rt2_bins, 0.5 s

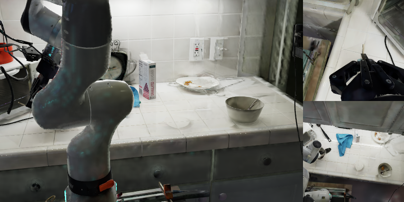R 363 169 116, -12 54 -83, 98 19 -2, 4. Camera -853 45 572, 90 -23 -36, -25 -97 -1

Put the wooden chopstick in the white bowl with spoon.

0 129 123 121 128 128 128 255
